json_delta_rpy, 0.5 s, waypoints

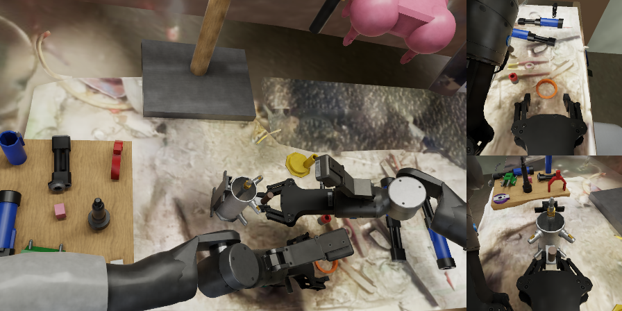R 378 -79 59, 18 84 -50, 98 -21 1, 18. L 264 -187 42, 11 -86 -50, -99 -12 -1, 65. Camera 154 193 707, 43 -30 -85, -11 -95 28

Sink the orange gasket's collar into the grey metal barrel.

{"right": {"position": {"x": 0.5, "y": -0.8, "z": 0.9}, "grip": 0.00}, "left": {"position": {"x": 4.7, "y": -30.2, "z": -14.4}, "rotation": {"roll": -0.1, "pitch": 0.1, "yaw": -0.4}, "grip": 0.91}}
